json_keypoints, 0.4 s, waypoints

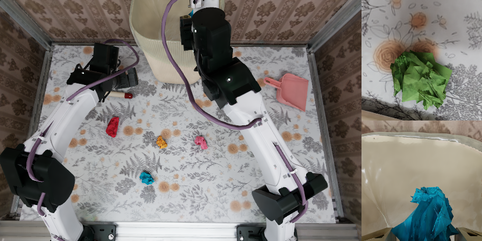R 597 -50 329, 94 14 -31, 15 -99 2, 39. L 546 222 89, 49 8 -87, 17 -99 0, 94. Camera 214 -14 750, 25 0 -97, 1 -100 0
{"right": {"points": [484.2, -66.7, 365.6, 592.6, -20.9, 328.0, 601.7, -79.3, 329.4]}, "left": {"points": [487.1, 212.4, 192.8, 555.9, 165.9, 89.2, 537.0, 278.1, 88.7]}}

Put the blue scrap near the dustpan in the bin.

{"right": {"points": [484.6, -59.8, 381.4, 598.2, -29.6, 355.5, 601.7, -49.3, 355.5]}, "left": {"points": [485.9, 213.4, 192.2, 554.1, 167.3, 87.8, 534.6, 280.1, 88.0]}}
